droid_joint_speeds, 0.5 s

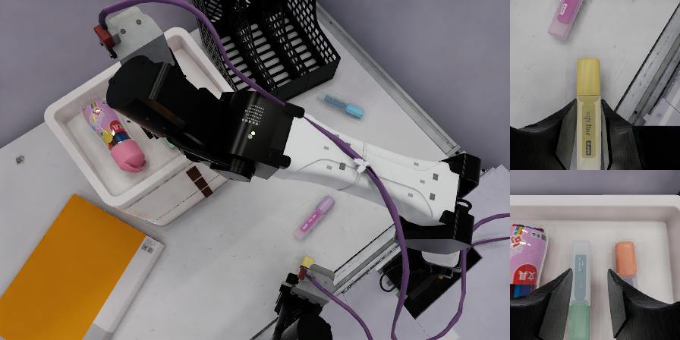R joints 36 122 133 -40 28 20, 504 -17 299, 90 7 -44, 5 -100 -6, 36. L joints -75 89 33 19 -12 -12, 124 -52 37, 40 -70 -59, -85 -52 4, 24. Camera 211 0 753, 22 -16 -96, -60 -80 -1

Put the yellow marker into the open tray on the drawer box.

[-0.17, -0.25, -0.28, 0.03, -0.23, -0.12, 0.56, 0.12, -0.12, 0.33, -0.39, -0.10, -0.02, 0.99]
